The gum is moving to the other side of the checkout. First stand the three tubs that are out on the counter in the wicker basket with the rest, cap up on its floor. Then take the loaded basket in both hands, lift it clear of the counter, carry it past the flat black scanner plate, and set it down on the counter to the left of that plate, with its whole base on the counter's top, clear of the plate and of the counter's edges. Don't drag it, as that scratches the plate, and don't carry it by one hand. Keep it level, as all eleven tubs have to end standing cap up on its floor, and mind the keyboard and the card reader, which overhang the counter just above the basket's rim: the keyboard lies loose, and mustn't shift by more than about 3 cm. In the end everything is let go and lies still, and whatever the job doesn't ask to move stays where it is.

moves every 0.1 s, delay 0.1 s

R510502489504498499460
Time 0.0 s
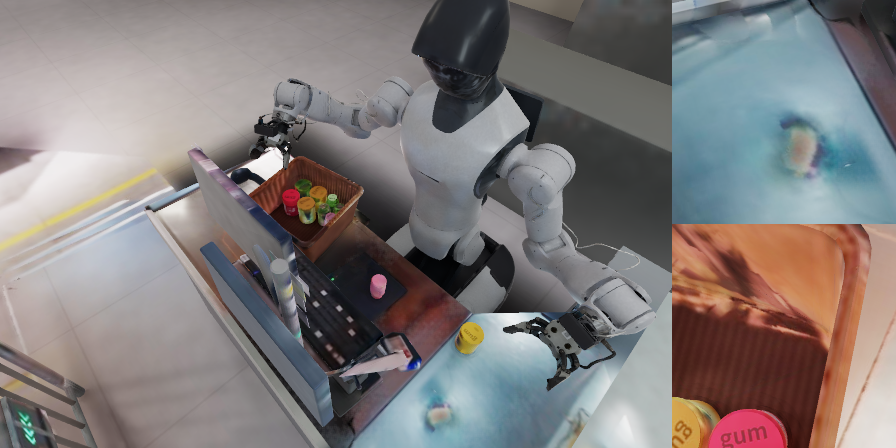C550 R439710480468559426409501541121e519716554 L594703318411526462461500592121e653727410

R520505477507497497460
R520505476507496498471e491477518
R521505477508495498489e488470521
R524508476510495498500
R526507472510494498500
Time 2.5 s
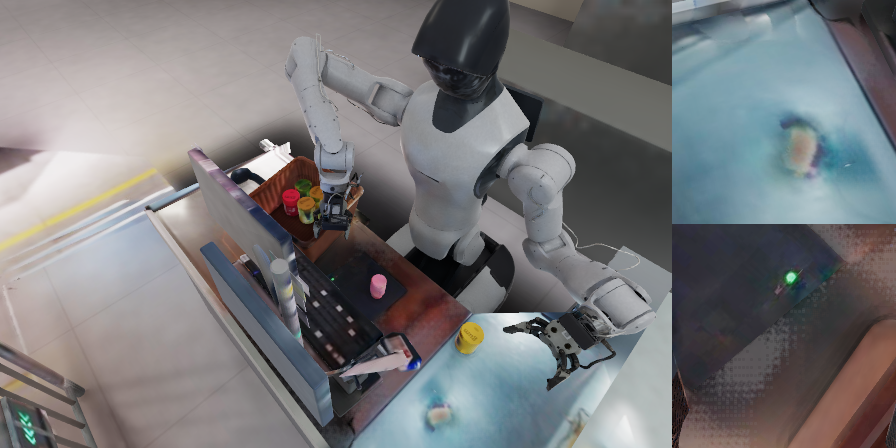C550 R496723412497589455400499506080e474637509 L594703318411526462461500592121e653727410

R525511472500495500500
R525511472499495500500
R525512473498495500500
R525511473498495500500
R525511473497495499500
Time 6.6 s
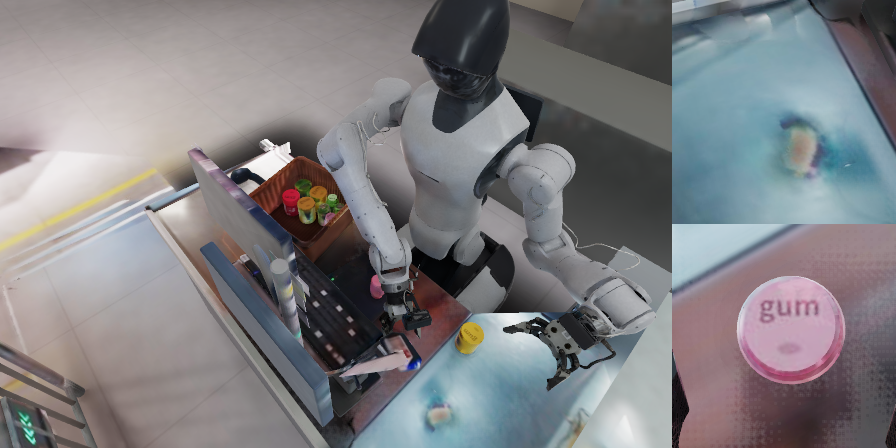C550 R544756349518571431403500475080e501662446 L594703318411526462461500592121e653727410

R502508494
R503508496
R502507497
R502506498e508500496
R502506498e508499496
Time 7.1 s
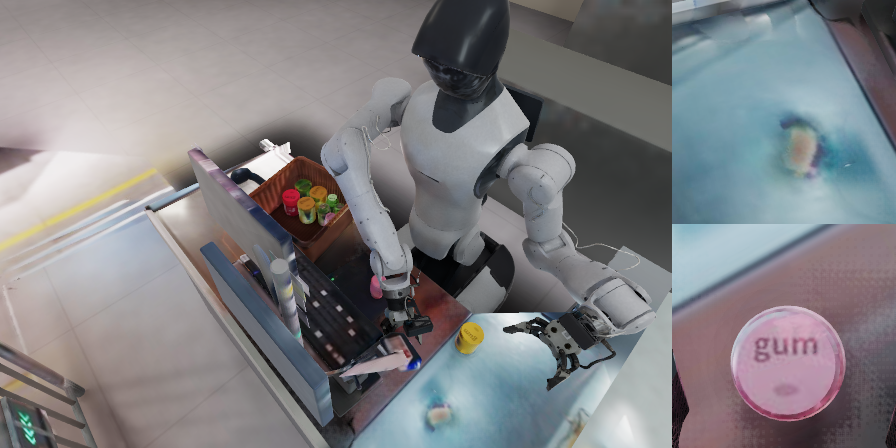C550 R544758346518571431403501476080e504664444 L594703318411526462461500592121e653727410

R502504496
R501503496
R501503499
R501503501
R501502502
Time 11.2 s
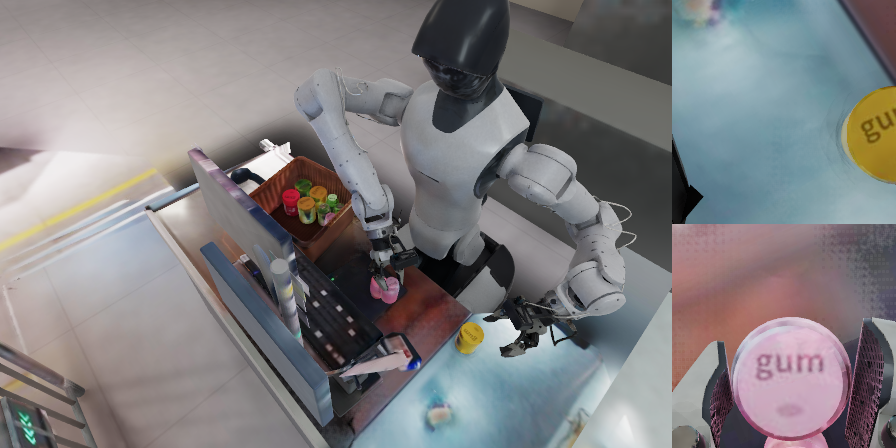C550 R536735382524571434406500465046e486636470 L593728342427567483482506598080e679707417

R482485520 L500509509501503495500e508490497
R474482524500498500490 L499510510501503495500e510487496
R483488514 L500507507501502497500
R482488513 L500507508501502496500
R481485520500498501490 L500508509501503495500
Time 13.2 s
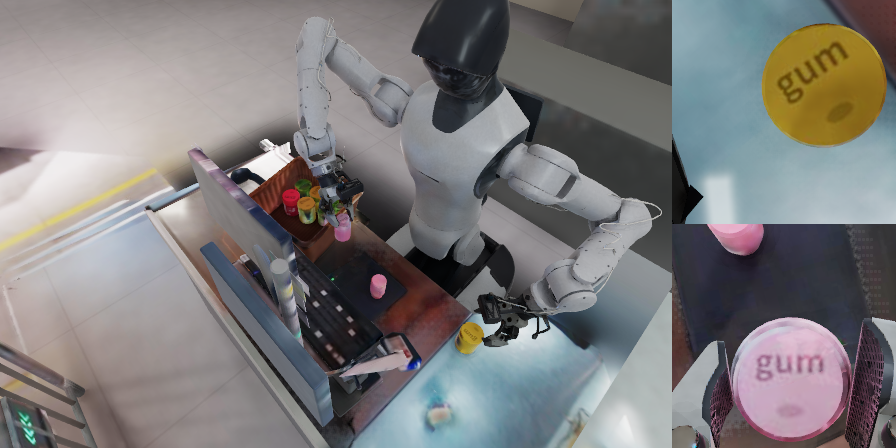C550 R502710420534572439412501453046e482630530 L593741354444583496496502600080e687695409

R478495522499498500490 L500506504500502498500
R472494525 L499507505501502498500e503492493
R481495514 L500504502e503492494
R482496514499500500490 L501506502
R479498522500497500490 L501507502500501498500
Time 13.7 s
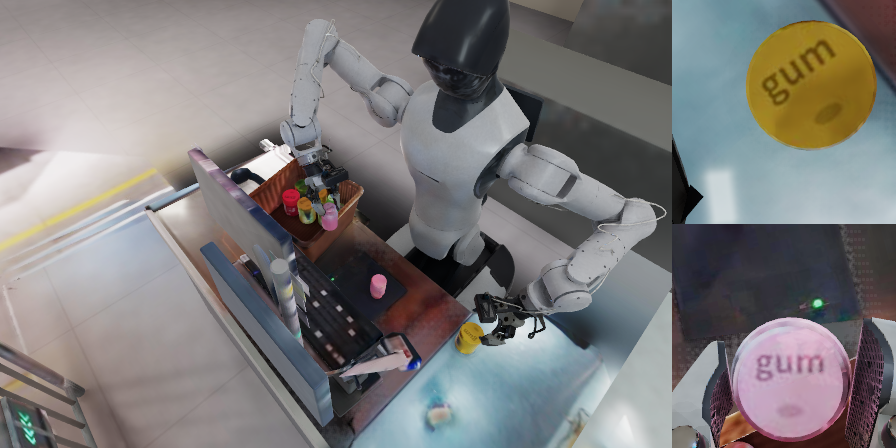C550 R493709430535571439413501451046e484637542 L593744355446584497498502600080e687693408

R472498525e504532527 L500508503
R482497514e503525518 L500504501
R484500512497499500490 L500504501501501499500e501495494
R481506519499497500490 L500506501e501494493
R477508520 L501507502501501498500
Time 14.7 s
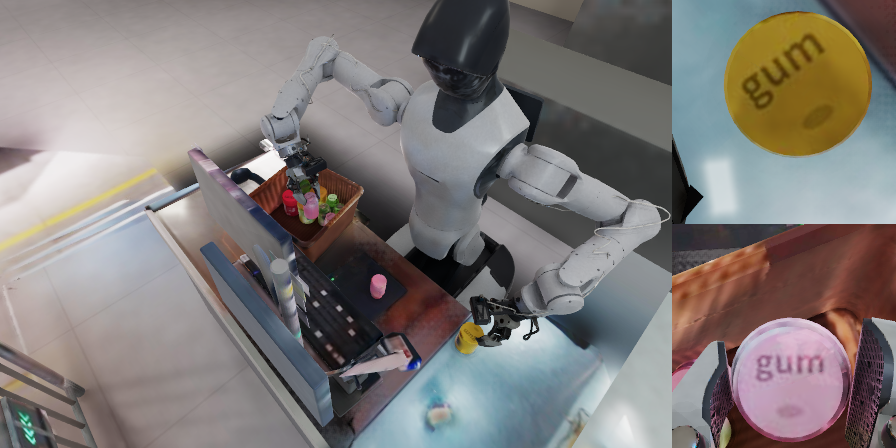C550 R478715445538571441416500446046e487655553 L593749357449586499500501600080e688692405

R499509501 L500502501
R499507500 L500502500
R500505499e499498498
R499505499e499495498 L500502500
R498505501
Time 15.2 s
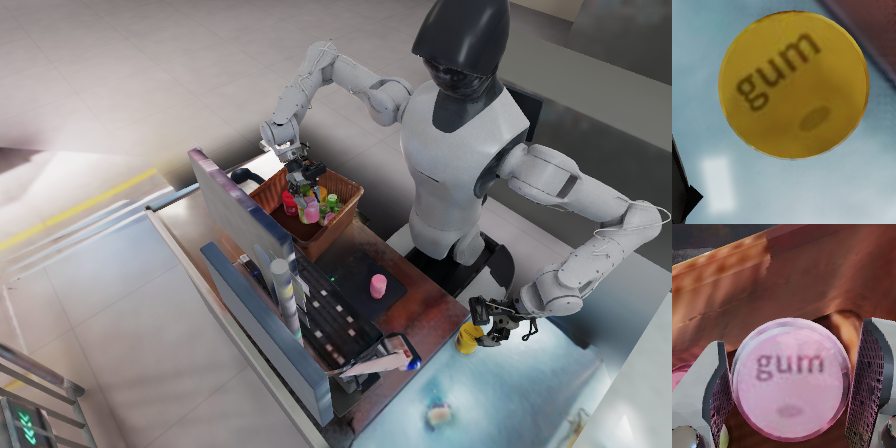C550 R478719445539570441416500445046e486659554 L593750357450586500501500600080e688691404

R498505501 L500502501
R499504500 Le501495496
R499502500 Le501495496
Re499496499
Re499495498
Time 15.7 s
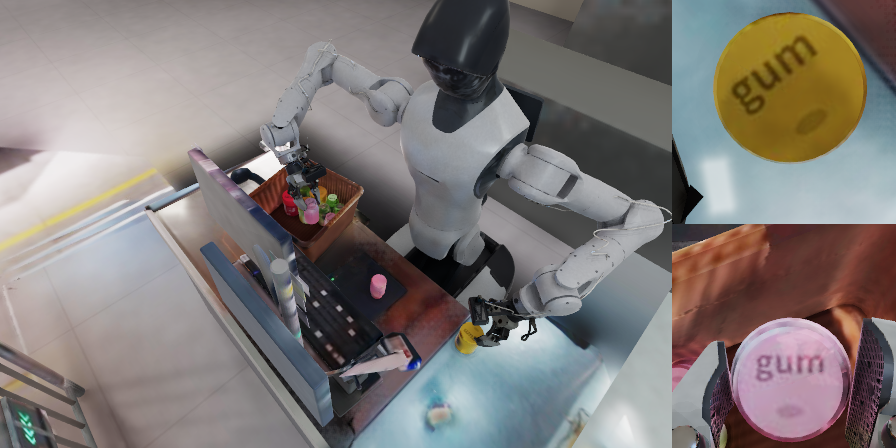C550 R478721446539570441416500445046e486659553 L593750358450586501501500600080e688690404

hold
hold
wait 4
R500514500
R500529500
R502536499
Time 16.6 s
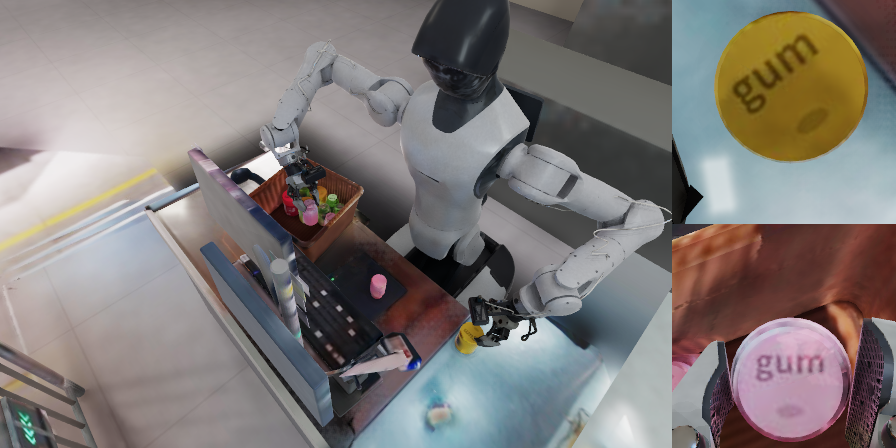C550 R477725446538571441416499445046e485659552 L593750357450586501501500600080e688690404

R503538500
R503533502
R503533503
R501531501
R502529503
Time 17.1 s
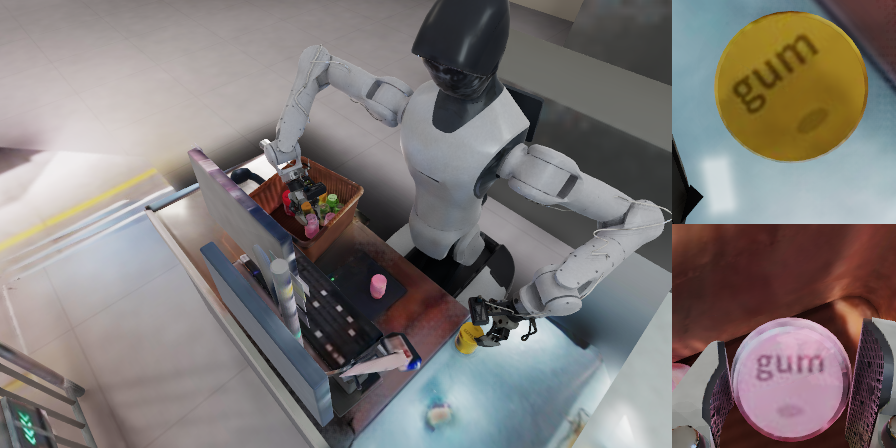C550 R477741445538570440416499446046e481659547 L593750357450586501501500600080e688690404

R501520502
R501515501
R500514499
R501513500e494496487
R501510500
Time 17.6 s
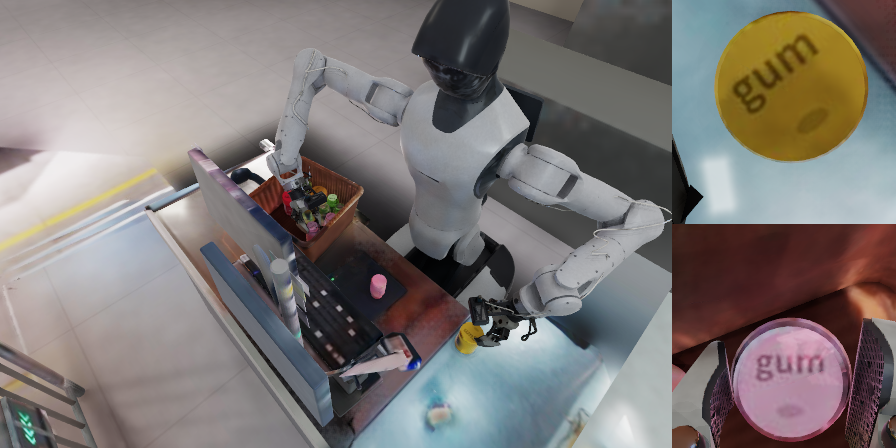C550 R478751445539570440416500446046e478658542 L593750357450586501501500600080e688690404

R501509501
R500508501
R500506500
R500504499
R500504499
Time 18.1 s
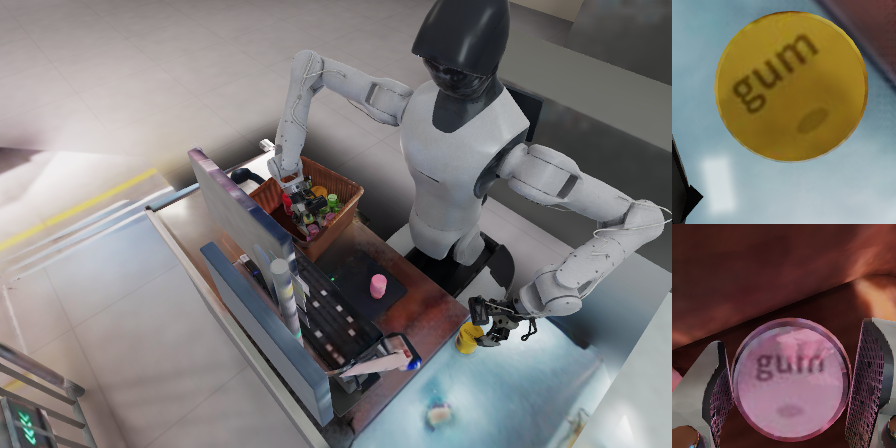C550 R478755446539571441416500445046e476657538 L593750357450586501501500600080e688690404

R499505499
R500503499
hold
hold
hold
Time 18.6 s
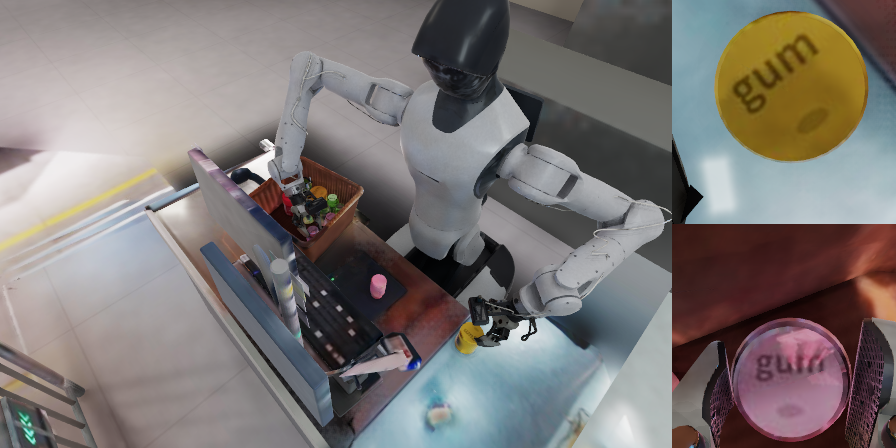C550 R478756446539571441416500445046e475657537 L593750357450586501501500600080e688690404

hold
R500499499499500500514 L500500500500500499518
R500499500499500500511 L500500500500500499518
R500500500500500499509 L500500500500500500512
hold
hold
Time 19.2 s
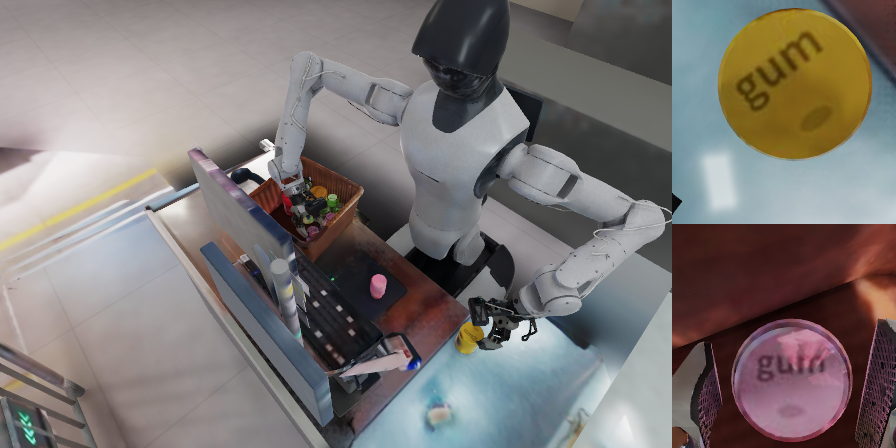C550 R478756446539570440416500445055e476657537 L593750357450587500501500600097e688690403

hold
hold
R499484501 L499503501
R498470503 L499506500
R496469500 L500506500
R496468500 L500506500
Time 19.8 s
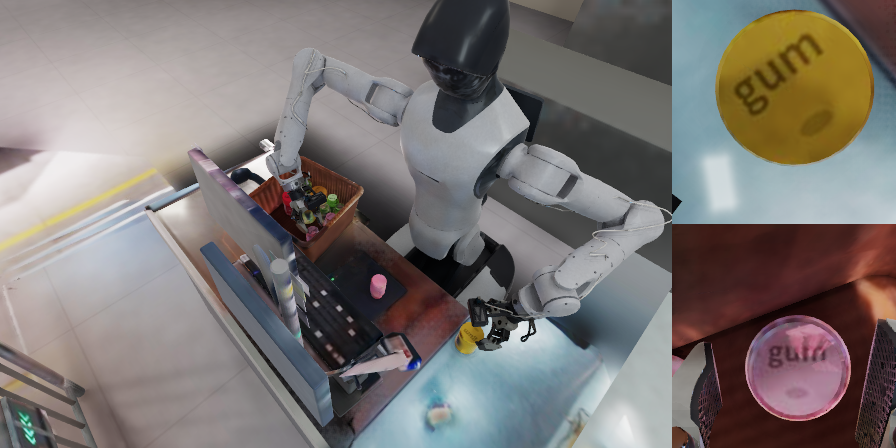C550 R478750447540571441417501445055e478657542 L593752357450587500501500600097e688690403

R498467502 L499506500
R497467500 L499506501
R497474499 L500504500
R497480499503508501500e507485507 L499506500
R498484500507515501500e507467501 L497509500
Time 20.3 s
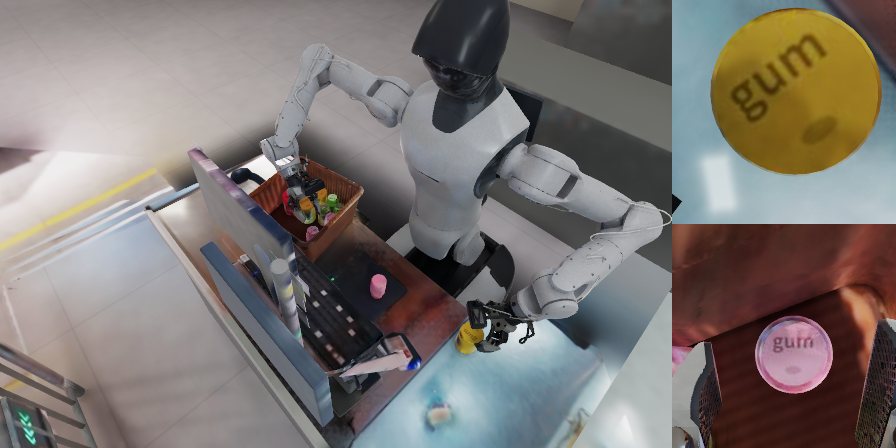C550 R477736447538571441415502448055e483658550 L593754357450587500501500600097e687691403

R499489502506508502500 L498506501
R499491503505507501500 L498505501
R499492502506510500500 L497506500
R499492503506509501500 L496507500
R499495502503505501500 L497504500
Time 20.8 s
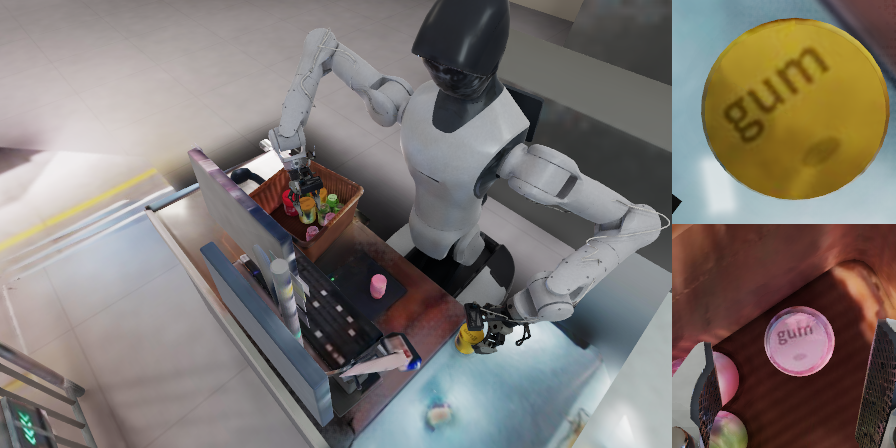C550 R476730448526577442406507467055e486645549 L592758357450587500501500600097e687692403

R500497502503505501500 L498503500
R499496502503507500500 L498503500
R500495502503506500500 L498504500
R499495502503506501500 L498504500
R499495502504506501500 L498504500
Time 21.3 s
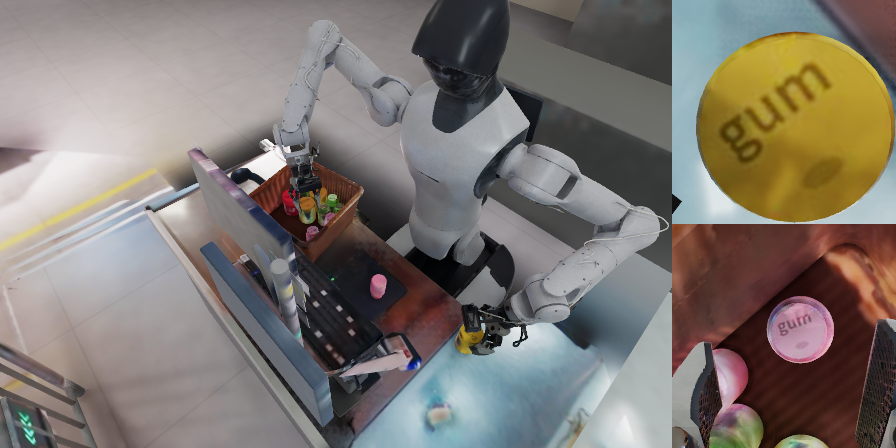C550 R475728448519580443403508478055e488639548 L591760357450587500501500600097e686693402

R500497502503505500500 L498503500
hold
hold
hold
hold
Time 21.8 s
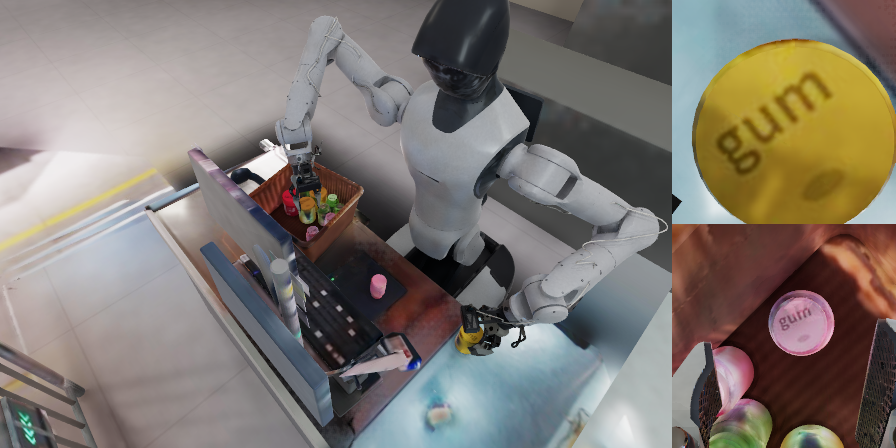C550 R475727448517581444402508482055e489636548 L590761357450587500501500600097e686694402

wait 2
L500500500500500500460
L500500500500500500460
L500500500500500500460
L500500500500500500460
L500500500500500500460
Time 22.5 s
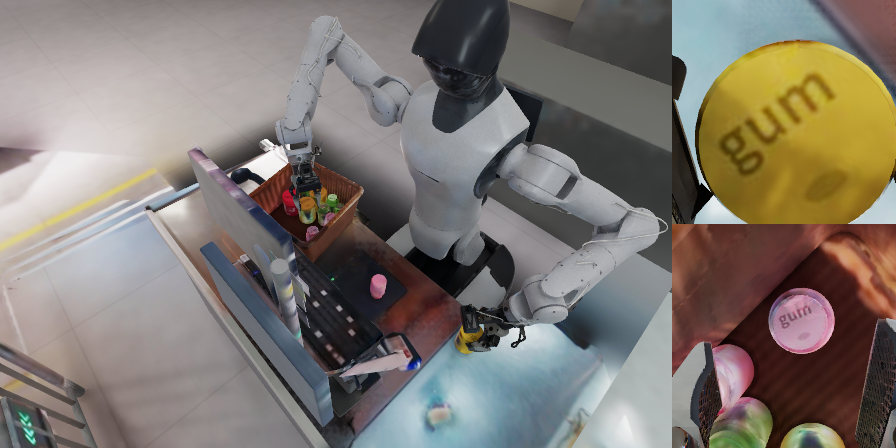C550 R475727448517581444402508482055e489636548 L590761357450587500501500600071e686693401

L500500500500500500460
L493484504500504499490
L486468507500507499490
L473472510499509501490
L468488512499510500490
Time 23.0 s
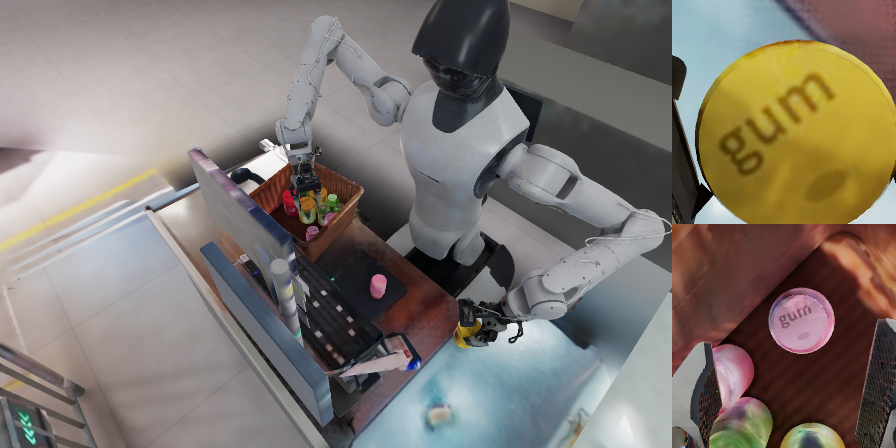C550 R475727448517581444402508482055e489636548 L587754359451587504507500600071e685691396

L466496517500511500490
L478497511499507500490
L478498511500506500490
L471498514500508500490
L465497515500510501490
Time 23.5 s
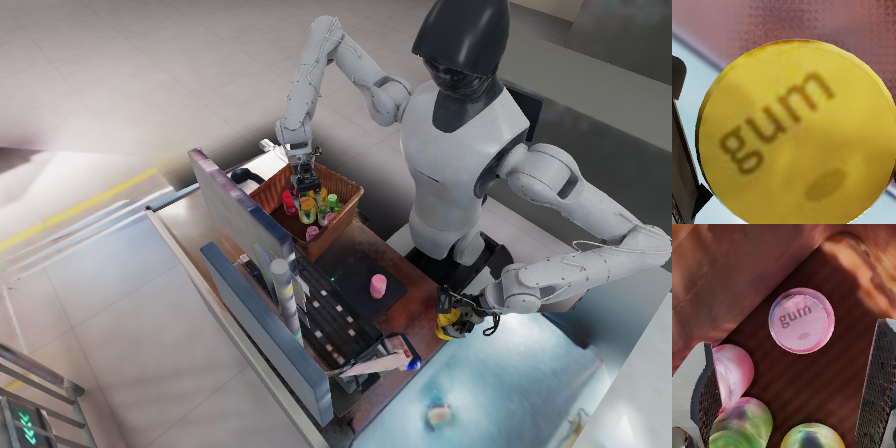C550 R475727448517581444402508482055e489636548 L573752366453588510520500598071e678690382

L477498510500507501490e482512486
L477498509500506501490e480521492
L471499513500508501490
L468498514500508501490
L475498510500506501490
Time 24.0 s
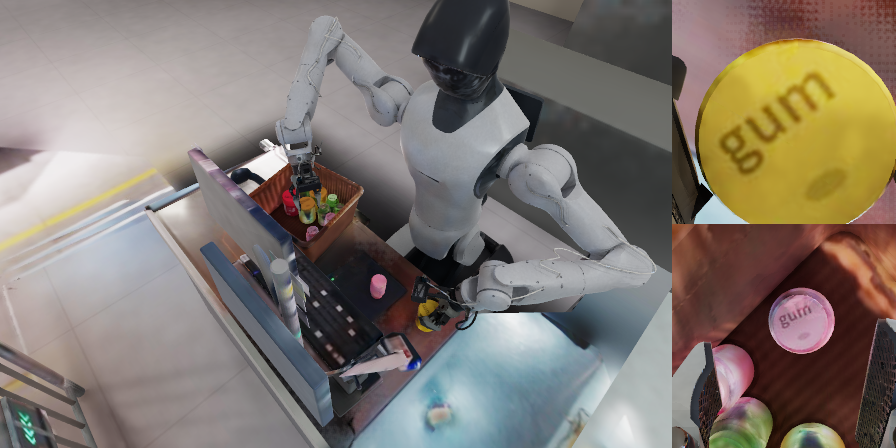C550 R475727448517581444402508482055e489636548 L560752372455588516533500594071e667697374

L483505507500505502490
L488510505500504501490
L492512505
L493509503500502501490
L495507503500503501490
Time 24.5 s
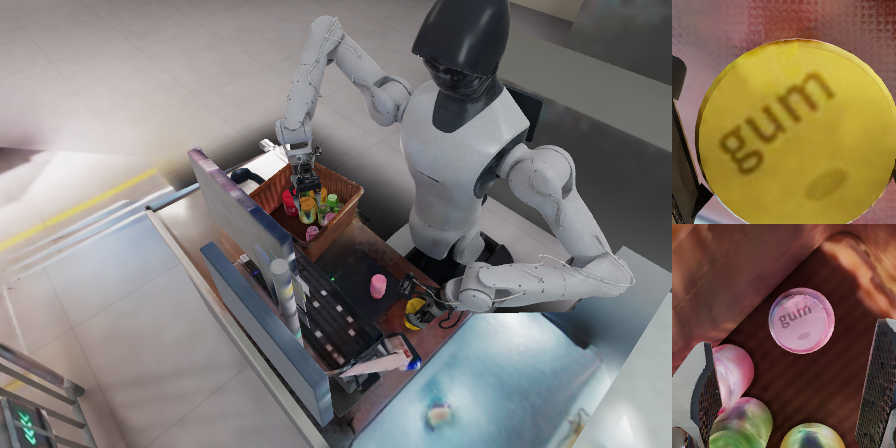C550 R475727448517581444402508482055e489636548 L553756375455587519540500592071e660704373

L495505503
L495504502
L496505502501502501490
L496505502
L496504502
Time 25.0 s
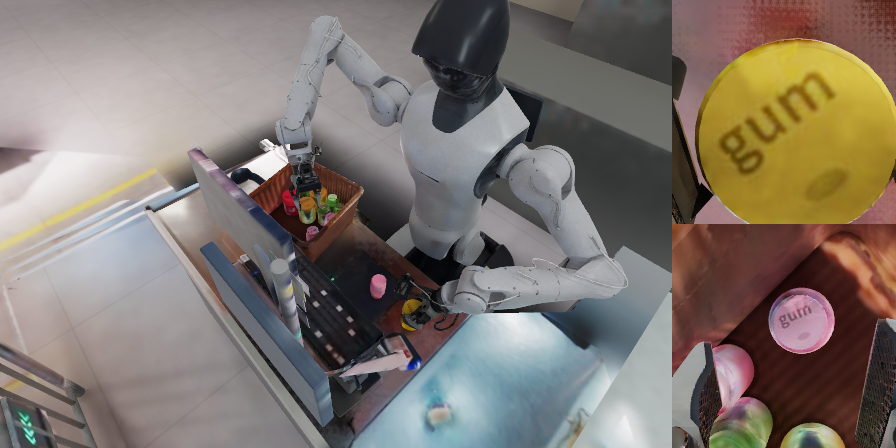C550 R475727448517581444402508482055e489636548 L552759376455587521543500590071e658706374

L497501502
L498500501
hold
hold
L499499501
L499499501
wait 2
R500500500500500500525 L500499501500501500521
R500500500500500500525 L500499501500501500521
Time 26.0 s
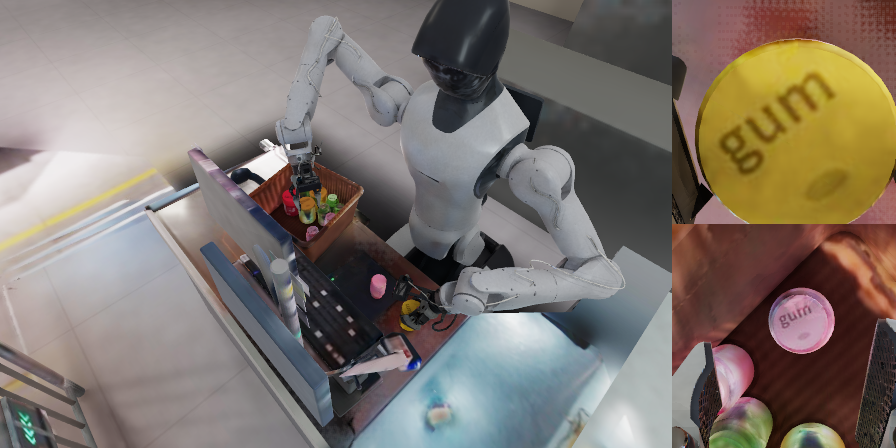C550 R475727448517581444402508482063e489636548 L551760376455587521543500590073e657707374

R500500500500500500516 L500499500500500500518
hold
hold
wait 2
R509492491500497501500 L503487499
R519485483501494502500 L505474497
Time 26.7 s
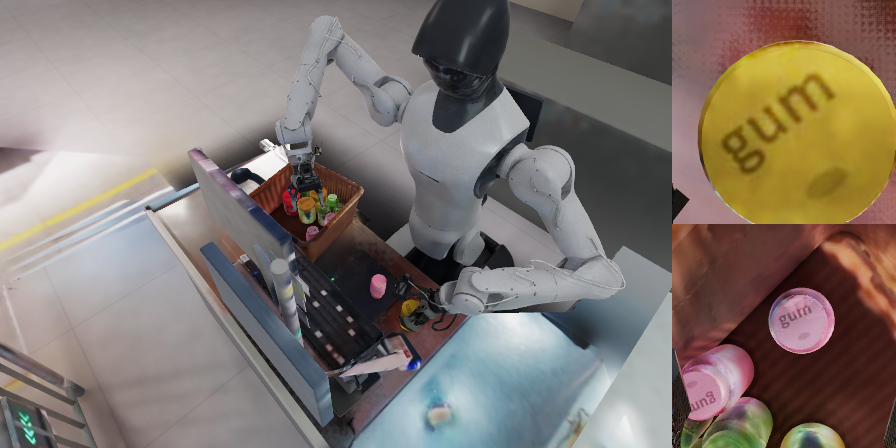C550 R476727448517581444402508482079e489636547 L551759376455587522544500590091e657706374

R520485482500494502500 L504473494
R522493480501495501500 L507475490499498501500
R525498477501495501500 L510474486499496501500
R530499475501493501500e487496475 L512472483499496501500
R520500485501495500500 L508483489e510479493
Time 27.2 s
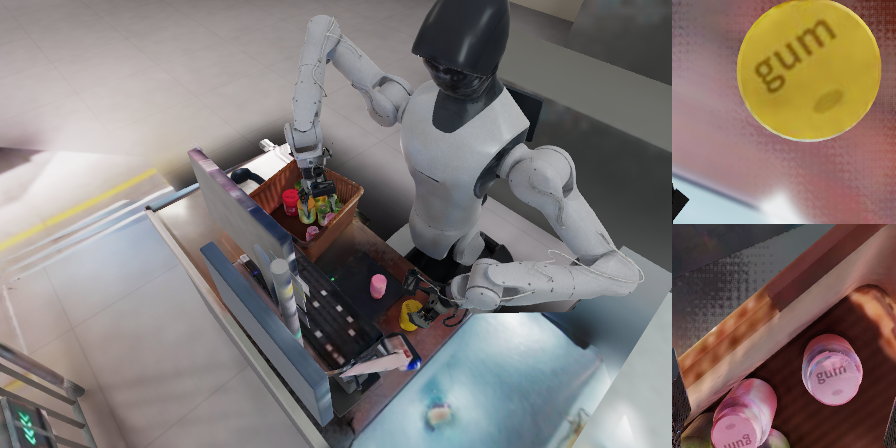C550 R486722437519582447404505474079e486633540 L555746372454586520541500591091e662699370

R520501485501495501500 L509487485499497500500e511478494
R523502479501495501500 L513484480500497500500
R530501475501493501500 L515481473500496501500
R519502485501495501500 L510489481500497501500
R519504485500495501500 L511490482500497500500
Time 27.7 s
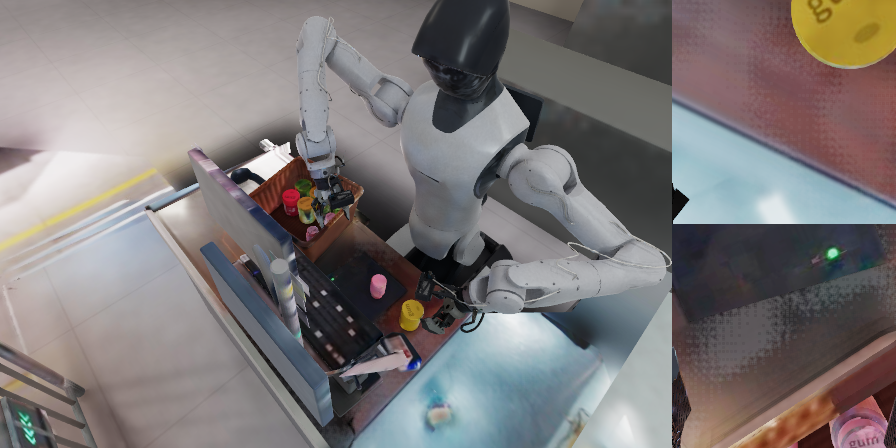C550 R497722428522583450406504466079e482629527 L560737363451585518536501593091e668687368

R523507479500495501500 L513485479500496501500
R529508475501494501500 L515482471499495501500
R519506484501496500500e495501475 L511490483
R519507485501495500500e495504475 L511490483500497500500
R522510480500495501500 L513485479501497501500
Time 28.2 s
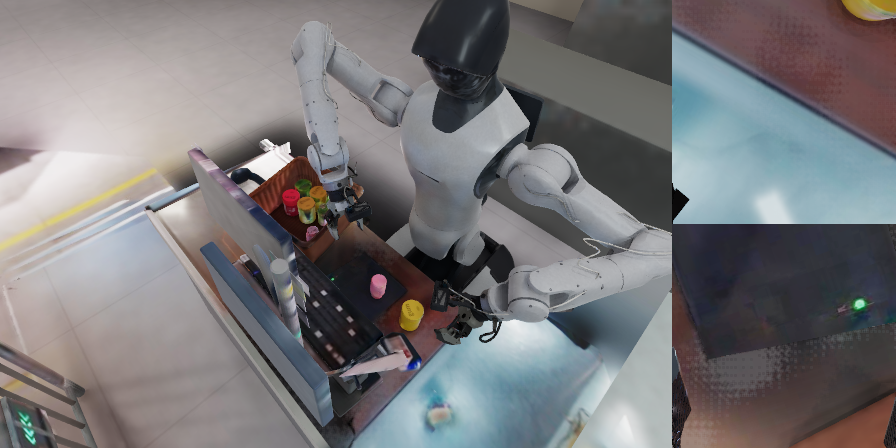C550 R507725419525584452409504459079e480627513 L565730354449585516531501595091e672679369

R528512476500494501500 L515482472500496501500
R519508485501496500500 L509489482500497501500
R518508484501495500500 L509489483500496501500
R522510478500495501500 L513485479501496501500
R528512475500494501500 L515481473500496502500
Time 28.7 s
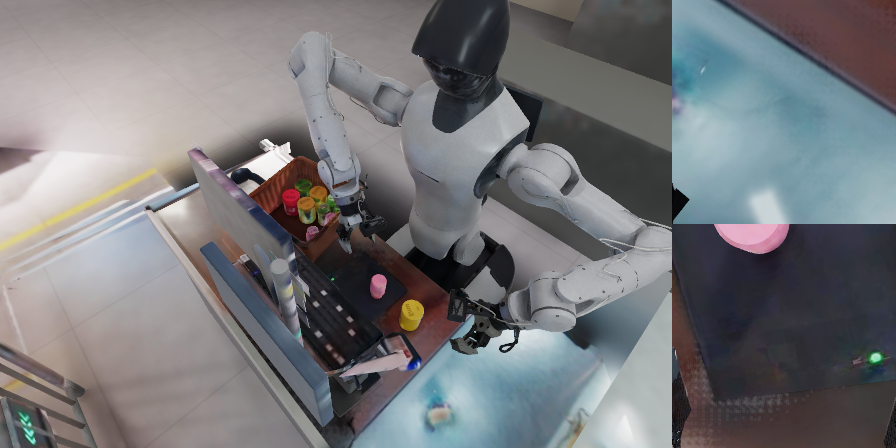C550 R516729410527585455412502453079e480628498 L571723344447584514526501597091e674679371

R520508485500495500500 L509489482500497501500
R519508484500496500500e501510477 L508490483501497501500e502492500
R523510479500495501500 L511487481501497501500e503489499
R529512476500493500500 L514483475500496501500
R519508485500496500500 L509490485
